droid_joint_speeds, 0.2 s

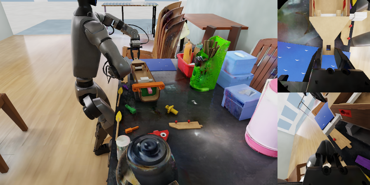R joints -31 -56 89 -30 73 -16 -14, 135 21 78, 38 83 -41, 50 -56 -66, 0. L joints -81 60 -96 22 -38 -5 -57, 282 118 94, -11 -48 -87, -98 22 0, 28. Camera -124 -886 519, 33 78 -54, 92 -39 0

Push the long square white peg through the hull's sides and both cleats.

[0.02, 0.04, 0.02, -0.03, 0.01, 0.00, 0.01, 1.00, 0.00, 0.00, 0.00, 0.00, 0.00, 0.00, 0.00, 1.00]
